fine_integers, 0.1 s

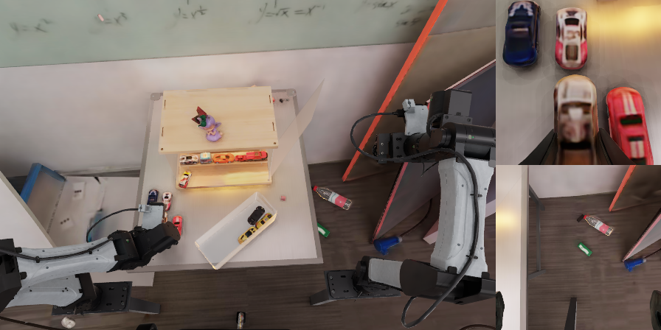R 275 -433 321, 48 0 -88, -1 -100 0, 98. L 194 205 45, 63 -3 -77, -6 -100 -1, 26. Camera -93 -42 956, 47 -3 -88, -5 -100 1
27491,-43280,32084,30439,-174,7709,9802,19373,20536,4457,29455,-915,10499,2584

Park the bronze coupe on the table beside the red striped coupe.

27482,-43266,32088,30443,-172,7709,9820,19007,21117,2456,29558,-705,10490,1582
